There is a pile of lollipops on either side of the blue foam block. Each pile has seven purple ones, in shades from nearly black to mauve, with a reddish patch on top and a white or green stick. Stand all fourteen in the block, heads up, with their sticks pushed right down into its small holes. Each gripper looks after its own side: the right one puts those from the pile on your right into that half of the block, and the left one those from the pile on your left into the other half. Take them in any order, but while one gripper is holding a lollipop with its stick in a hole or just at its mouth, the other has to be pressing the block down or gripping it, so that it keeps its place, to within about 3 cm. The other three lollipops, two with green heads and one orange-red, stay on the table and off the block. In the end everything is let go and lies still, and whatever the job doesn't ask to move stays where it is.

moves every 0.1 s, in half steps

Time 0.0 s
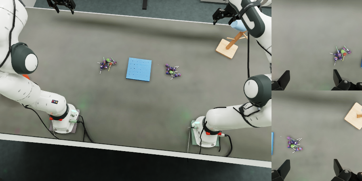C570 R625687421499600504600501500089e628636301 L390695448500600497600499490089e370639334

R491524493498482502493 L523518492500510496500
R481546486496464504493 L546538482499522494500
R470570479497446508486 L572558473501534490500
R461582473497438512492 L587568466503540488500
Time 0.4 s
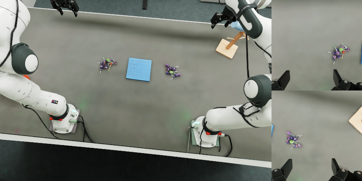C570 R622694420498600501598502517078e628636301 L396701447502600495598497481089e371639333

R459588466497432514484 L592572457505544486500
R458588460499428516491 L592570451505546486500
R458588456502424518483 L593570445507548485500
R455590452502422520490 L597570443506550483500
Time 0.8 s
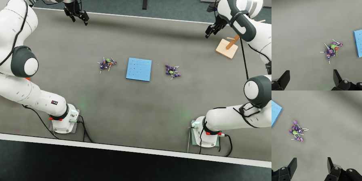C570 R617708417492600496585509552062e628636300 L410713442507600495591492460089e372638331

R455592450504420522482 L603576440508552483500
R455592450504420524490 L607580440508554481500
R455596452506420524484 L611586437510558481500
R456598454508420525492 L615588437510560481500
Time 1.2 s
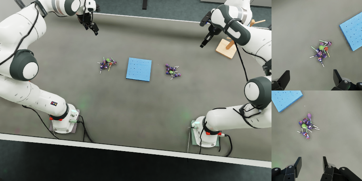C570 R610724411484598490555517581044e628636300 L427727435513599494576486437089e373638329

R454604456510422525490 L615594437512560481495
R454608456511422527500 L617600439514560481495
R454614458513424527500 L615608445514558481500
R454618462513424527500 L614614449512556481500
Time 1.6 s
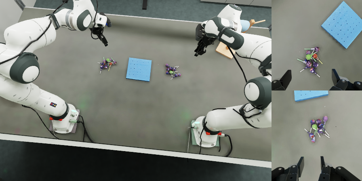C570 R604741405477596487516517597038e628636300 L444742426520598495553485416084e376638330

R457620468513428527500 L612618455512554483500
R459620472513430527500 L611618460512552483500
R460616476515434527500 L609614462514552483500
R462612477514436525500 L607612462514550483500
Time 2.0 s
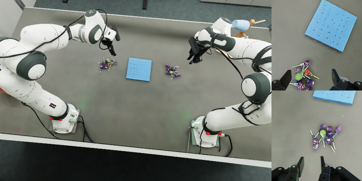C570 R598759399471594482479511597038e627637306 L460760420526596495528487405084e382641336

R462608477514438525500 L603606464514548483500
R462604477514440525500 L601604464515548485500
R462600479516444525500 L599602467517546484500
R464598479516446525500 L600600469517544484500
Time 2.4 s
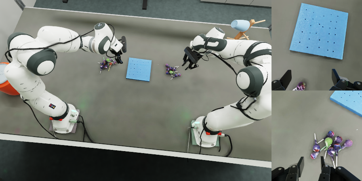C570 R593775395465591479449501586038e625640315 L474776413532595494503493400084e389646344

R464592481514454523500 L592598473515538487500
R466586483512460519500 L586594478513532487500
R469572489509474513500 L570582491509522489500
R473562492507484509500 L556570501505514491500
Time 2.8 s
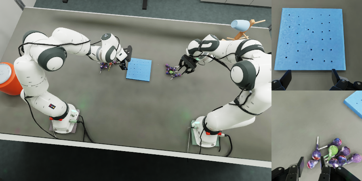C570 R590787392463590476434492575038e623643323 L484790408535593494488498401084e396652352

R480538496505492506500 L539544508503506494500
R486518499505496506500 L529520511504504496500
R490504503504500504500 L523502510
R490496505504500504500 L519492508
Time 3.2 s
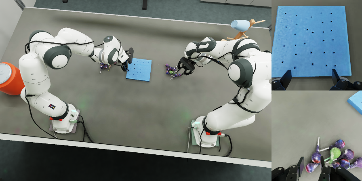C570 R589791392463589475432492573038e622645326 L487795409536593494487498401084e398656356

R492494505 L515490507
R490494503 L513492505
R490494503 L511494505
R490494503 L506496503
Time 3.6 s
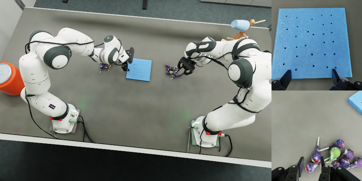C570 R588791392462589476432492573038e622645326 L488794409536593494486499401084e398656356

R492494503 L506498503
R492496503 L506498503
R496496502 L506498503
R498496500 L506498503
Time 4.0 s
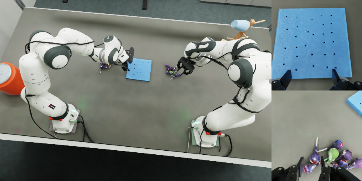C570 R587791392462589476432491573038e622645326 L488794409536593494486499401084e398656356

R500496500 L506498503
R500496500 L504498504
R500496500 L502498504
R500496500 L500500504
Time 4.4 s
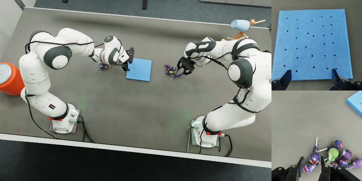C570 R587791392462589476432490573038e622645326 L488794409537593495486500401084e399656356

hold
hold
hold
R502496498
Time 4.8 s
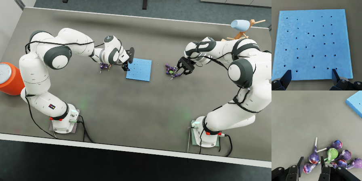C570 R587791392461589477432490573038e622645326 L488794409537593495486500401084e399656356

R502496498
hold
hold
hold
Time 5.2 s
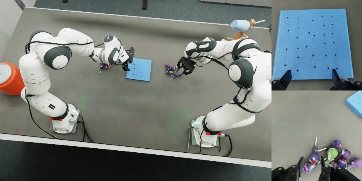C570 R587791392461589477432489573038e622645326 L488794410537593495486500401084e399656356

hold
hold
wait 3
R498516502 L504506498
R494530503 L506512497
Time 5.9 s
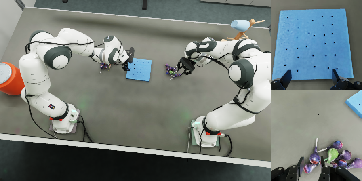C570 R587791392461589477432489573038e622645325 L488794410537593495486500401084e399656356

R490542501 L508518499
R488554499 L510522499
R488558499 L510524501
R488556501 L510524501
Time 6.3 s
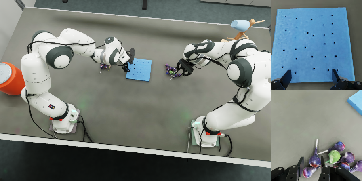C570 R586795391461589478433489573038e622646328 L489797409537593495486500401084e400658357

R490550503 L512524501
R490544505e508524539 L512522503
R491536507e511522537 L508522503
R493532507 L506520503
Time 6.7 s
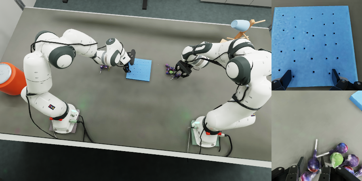C570 R584799390461589478433488573038e622648331 L491800409537593494486500401084e402660359

R499528506 L502520504
R503524506 L502520502
R501520506 L502520502
R501518506 L502524502
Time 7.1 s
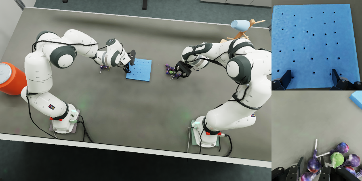C570 R584800390460589478433488573038e623648332 L491802409537593494486500401085e402661360

R501518506e514514521 L502526502
R501518506e516514523 L502532502
R503518506 L502538502
R506520503 L502540502
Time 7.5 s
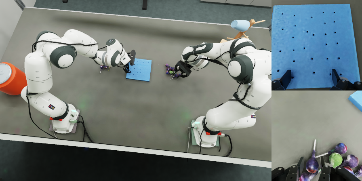C570 R584800391459589478433487573038e624648332 L491802409537593494486500401085e402661360

R506520503 L502540502
R504520502 L502540502
R502520502 L502540502
R502520502 L502540502
R502520502 L502540502
R504520502 L502540502
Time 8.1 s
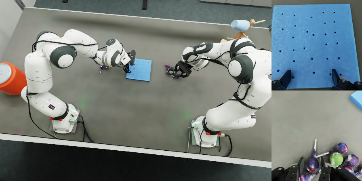C570 R584800390460589478433488573038e625649332 L491802409537593495486500401085e402661360

R502518504 L502540502
R501512506 L502540502
R499506508 L502540502
R500500500 L500500500
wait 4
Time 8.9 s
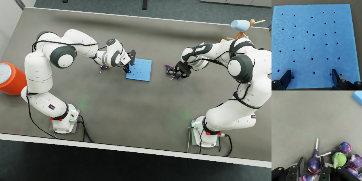C570 R585802390461589477432489573038e625649333 L491802409537593495486500401084e402661360

R500500500500500500462
R500500500500500500462
R500500500500500500463
R502494500500500500473
